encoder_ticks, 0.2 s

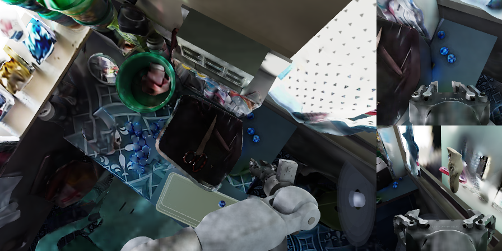R joints -143 48 110 121 55 -31 -50, 297 -458 288, 75 33 -57, 38 -92 -3, 102. L joints 150 65 -96 -100 -160 17 -69, 486 49 122, 29 8 -95, -15 -98 -13, 33. Camera 562 232 986, 6 7 -100, 0 -100 -7
426,2597,3302,3423,2675,1697,1482,102,3751,2784,960,906,229,2241,1265,33

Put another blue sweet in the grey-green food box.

426,2597,3302,3423,2675,1697,1482,102,3754,2818,956,965,223,2249,1257,34
